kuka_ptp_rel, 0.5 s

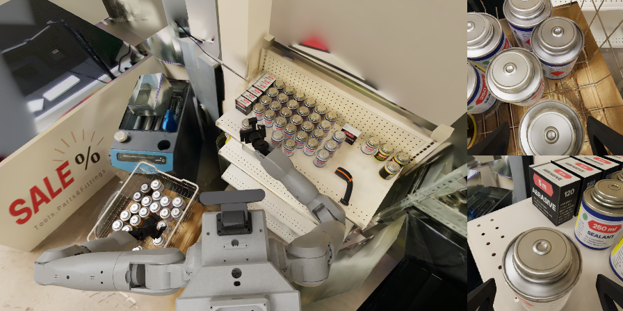R joints -31 -34 40 105 -62 -36 -38, 708 -114 63, 89 17 -42, 19 -98 0, 89. L joints 24 82 -89 -96 55 -14 3, 328 426 -296, 52 -43 -74, -65 -76 -1, 68. Camera -104 -5 1197, 50 -1 -87, -6 -100 -2

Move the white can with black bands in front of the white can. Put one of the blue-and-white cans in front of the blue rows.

R: PTP_REL {A1 -2.03, A2 0.61, A3 1.87, A4 -3.06, A5 0.15, A6 1.36, A7 1.06}
R: GRIP(90.0)
L: PTP_REL {A1 -0.20, A2 -0.94, A3 -0.13, A4 1.12, A5 -0.09, A6 -0.38, A7 -0.06}
L: GRIP(68.5)
